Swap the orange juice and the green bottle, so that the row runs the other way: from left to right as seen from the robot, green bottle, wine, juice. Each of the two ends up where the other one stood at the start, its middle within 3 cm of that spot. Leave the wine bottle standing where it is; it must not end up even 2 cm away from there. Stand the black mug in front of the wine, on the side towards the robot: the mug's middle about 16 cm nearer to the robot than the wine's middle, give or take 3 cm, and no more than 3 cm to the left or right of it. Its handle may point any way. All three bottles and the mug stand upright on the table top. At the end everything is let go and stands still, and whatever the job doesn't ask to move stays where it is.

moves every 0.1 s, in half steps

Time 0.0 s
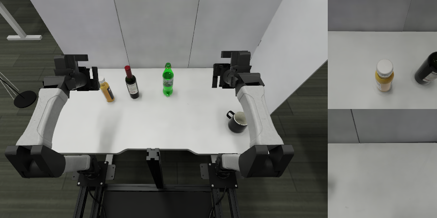C558 R566657377501567574600500498074 L413658378500567575600501499074

R489502504503496501500 L500512500504500500500
R476504506507494501500 L500524500507500501500
R449508515514486501500 L502560499516500500500
R419518520521478500500 L503598496518500499500
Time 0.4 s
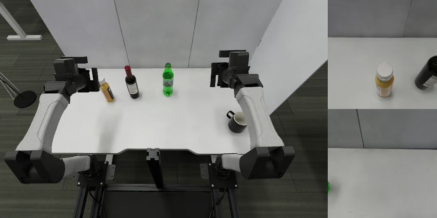C558 R561655379497562579600500503074 L413661377500561580600501499074

R394530527524472502500 L503630498524500498500
R383534536530470504500 L504632507536500498500
R378528543536470507500 L504608516542500497500
R375520547540470510500 L505578522544498496500
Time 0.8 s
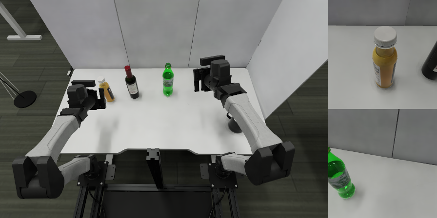C558 R542661382480551584597500523074 L413686374500553584600501499074

R374512550542470513500 L505536529540498498500
R373510552543470515500 L506518527535500497500
R388520549535474513500 L506504519526500497500
R402528538527476512500 L505510509512500498500
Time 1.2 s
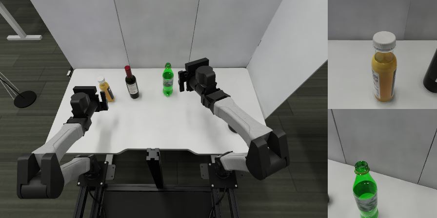C558 R523662389464532588593501537074 L414687378500537593600501499074

R429522528521482509500 L504520500
R444518520516484507500 L506530494
R462520510508488502500 L506538490491500496500
R473528501502490499500 L505542488489500497500
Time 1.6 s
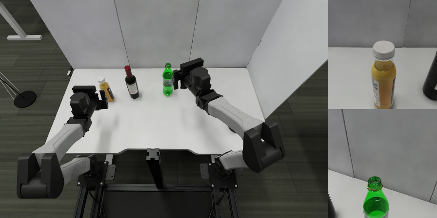C558 R517659393459520589591502542074 L414685379501534594600501499074

R484540495497492495500 L504542486489500497500
R487546493494492494500 L503532489492500498500
R487552493492492493500 L502514495
R489554492489494492500
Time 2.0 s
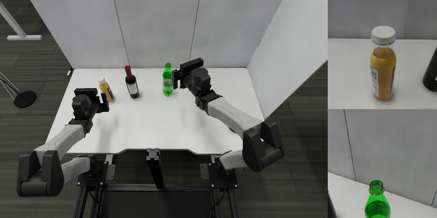C558 R516660393457518589590502543074 L414690377501538593600499499074

R492548493491494491500
R494532494493496495500
R498514497
hold
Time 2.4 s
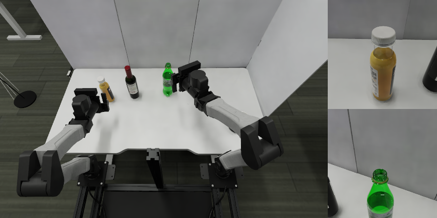C558 R515664392456522587589501545074 L414690377501538593600499499074

hold
hold
R494500510 L501500513
R487498521 L501502527
R473492545 L502502556
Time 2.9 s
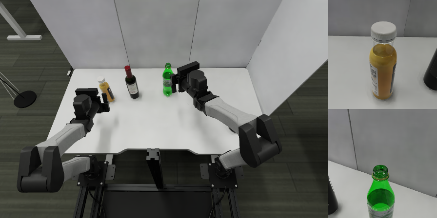C558 R514667393456525586589501545074 L414693378501541591600499499074

R460474568 L502490586
R454460585506502503500 L502470614510500501500
R452460591506502503500 L502456627516500500500
R460468580506502503500 L500454615516500500500
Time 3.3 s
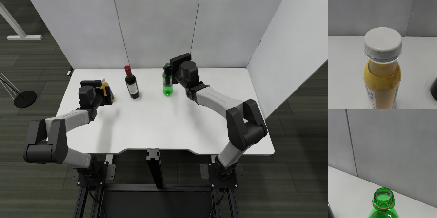C558 R506666406455524586589501546074 L415696393501543590600499499074

R469476568 L500460598514498501500
R479480548 L499468572512500500500
R485480538 L499474556509498500500
R493478524 L499478535507498501500
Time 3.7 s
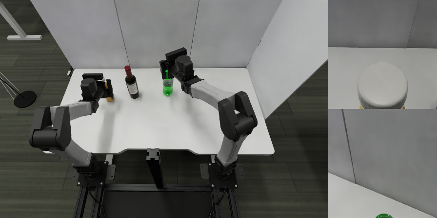C558 R502665413455523586589501546074 L415695402501540591600499499074

R497482515 L499478526
R500484509 L497476520
R500486509 L499478519
R500486509 L499478519
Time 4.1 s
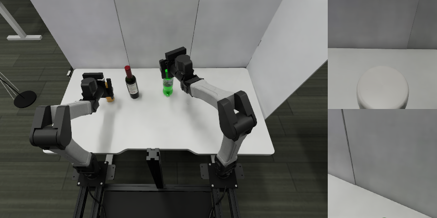C558 R502665414455522586589501546074 L415694403501540592600499499074

R500486509 L498478517
R501490506 L497480515
R504496503 L496488509
R505504502 L497498502
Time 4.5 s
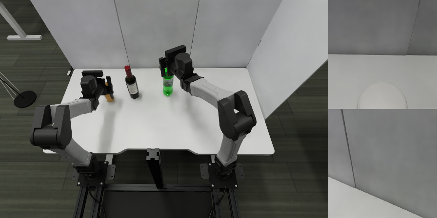C558 R501663415455521587589501546074 L415691405501537593600499499074

R504506500
L499504498
L499504498
hold
hold
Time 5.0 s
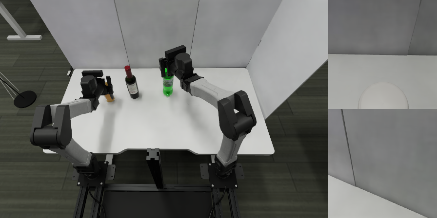C558 R501663415455523586589501546074 L414691405501538593600500500074

R501498502500502500460 L501502497499500498460
R501498502500502500460 L501502497500500500460
R501498502500502500460 L501502497498500501460
R501500502500500500463 L502502499498502501460
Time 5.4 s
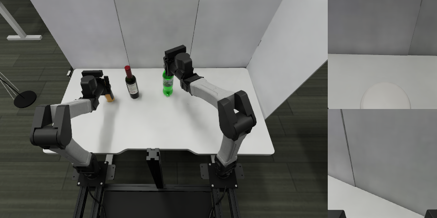C558 R501663415455523586589501546027 L414691405500537593600500500049

R501500502500500500474 L502502499498502501460
R501500502500500500475 L502502499498502501460
R501500502500500500475
R501500502500500500475
R501490502 L502492499
R503480501 L502482499
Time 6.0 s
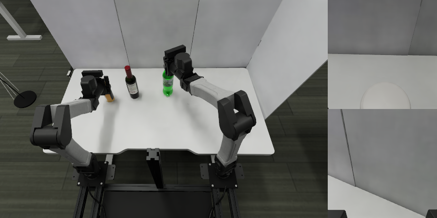C558 R501663415455523586589501546026 L414691405500538593600500500049

R502462499 L501464497
R501444497 L501446497
R499432498 L501436497
R501422502509500504490 L501424497506502499490
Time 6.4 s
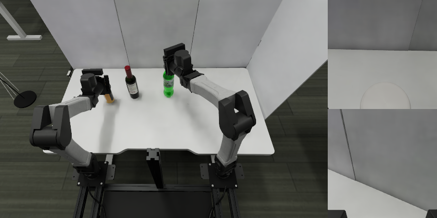C558 R502663414456531584589501546026 L414691404500544590600500500049

R500420504513500507490 L501424502512502500490
R498420508518500508490 L500426509516500500490
R496420509522500511490 L501424513521500500490
R494420510523500512490 L500424516522500499490
